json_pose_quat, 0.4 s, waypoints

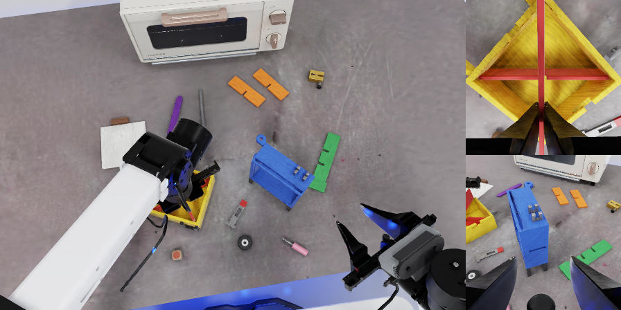R 225 -198 190, 79 38 -47, 43 -90 0, 48. L 326 91 77, 3 3 -100, 37 -93 -1, 4. Camera 153 10 764, 34 -4 -94, -14 -99 0
{"right": {"position": [0.225, -0.198, 0.190], "rotation": [0.116, -0.837, -0.191, -0.500], "gripper": 0.048}, "left": {"position": [0.326, 0.091, 0.077], "rotation": [0.011, -0.982, -0.188, -0.019], "gripper": 0.004}}

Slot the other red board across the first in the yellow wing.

{"right": {"rotation": [0.115, -0.837, -0.190, -0.500]}, "left": {"position": [0.324, 0.088, 0.075], "rotation": [0.008, -0.982, -0.189, -0.018], "gripper": 0.000}}
